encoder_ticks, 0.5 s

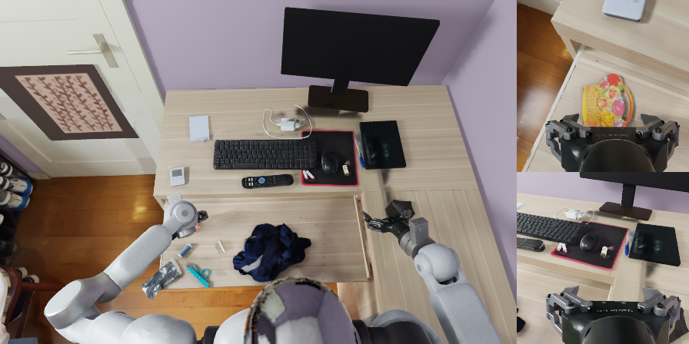R joints -108 40 53 124 48 -35 -4, 421 -349 189, 77 20 -60, 25 -97 0, 102. L joints 43 -35 20 -102 -120 23 -70, 452 300 20, 29 11 -95, 37 -93 1, 102. Camera -9 42 1314, 46 0 -89, -4 -100 -1
823,2507,2649,3461,2598,1651,1997,102,2540,1652,2274,891,677,2313,1257,102

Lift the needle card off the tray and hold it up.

823,2507,2649,3461,2598,1651,1997,102,2526,1651,2299,911,684,2307,1276,102
